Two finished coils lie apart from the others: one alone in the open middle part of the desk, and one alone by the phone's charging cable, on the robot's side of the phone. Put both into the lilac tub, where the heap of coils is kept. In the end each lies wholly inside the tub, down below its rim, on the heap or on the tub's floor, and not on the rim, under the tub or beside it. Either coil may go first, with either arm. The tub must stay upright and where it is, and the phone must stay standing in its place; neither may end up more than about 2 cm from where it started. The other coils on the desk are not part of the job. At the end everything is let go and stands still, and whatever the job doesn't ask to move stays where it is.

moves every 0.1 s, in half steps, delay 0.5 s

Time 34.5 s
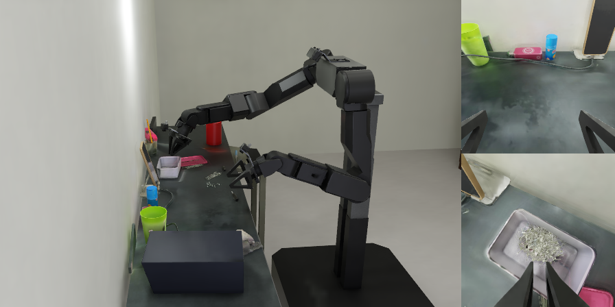C521 R438683733455585473446498584013e524637791 L497676637408539489489502599099e614685638

R522482523
R518486522
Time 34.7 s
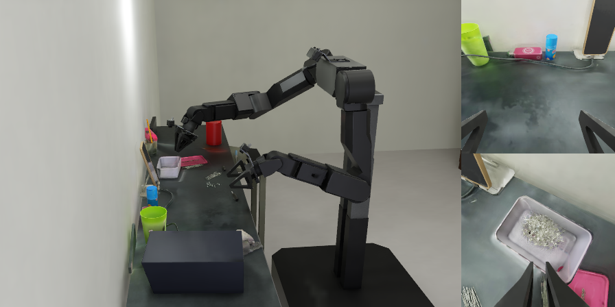C521 R441680734454584472446498584013e526638794 L497676637408539489489502599099e614685638

R514486516
R515488512
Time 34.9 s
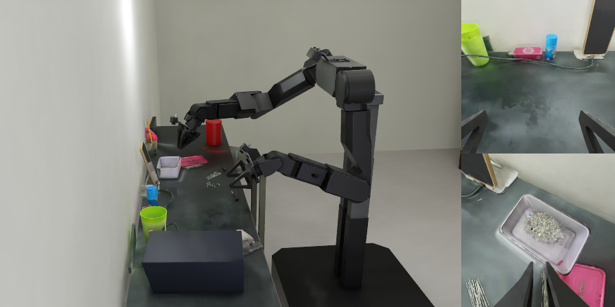C521 R443679734454584472446498584013e527638797 L497676637408539489489502599099e614685638

R512490515
R512492517
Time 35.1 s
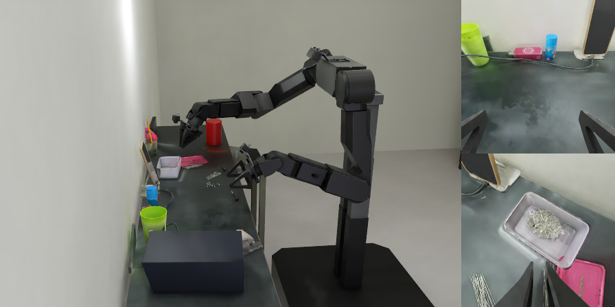C521 R446677736454584472445498584013e529638799 L497676637408539489489502599099e614685638

R510490519
R508492515
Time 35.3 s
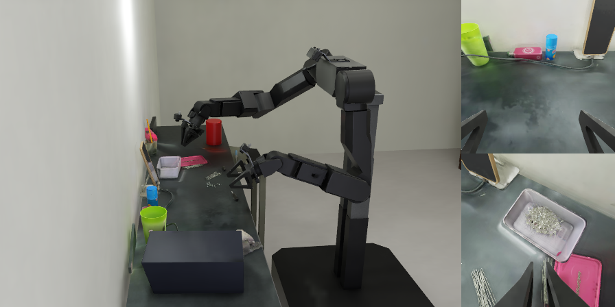C521 R448676736454584471445498584013e530638800 L497676637408539489489502599099e614685638

R503494510
R501498508
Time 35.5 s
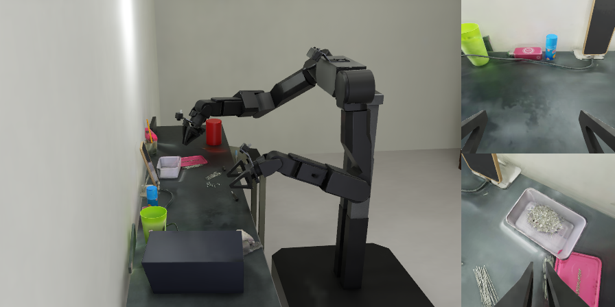C521 R449675737454584471445498584013e531638802 L497676637408539489489502599099e614685638

R501500508
R501500508
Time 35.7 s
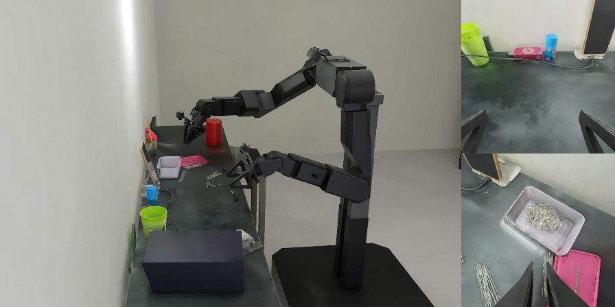C521 R450675737454584471445498584013e531638802 L497676637408539489489502599099e614685638

R501498508
R501500508
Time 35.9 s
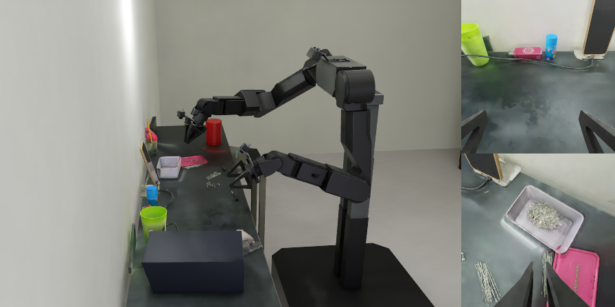C521 R450674738453584471445498584013e532638803 L497676637408539489489502599099e614685638

R499498506
hold
hold
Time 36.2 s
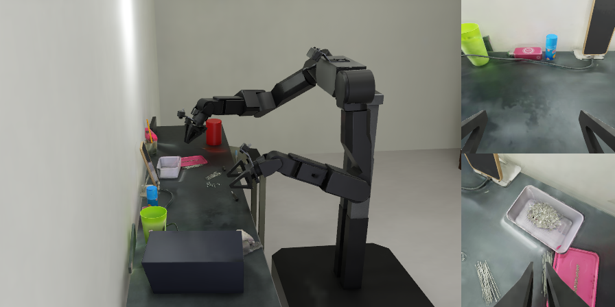C521 R450674738453584471445499584013e532638803 L497676637408539489489502599099e614685638

hold
hold
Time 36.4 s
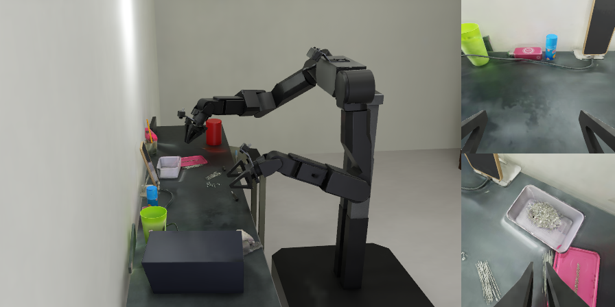C521 R450674739453584471446499584013e532638803 L497676637408539489489502599099e614685638

hold
hold
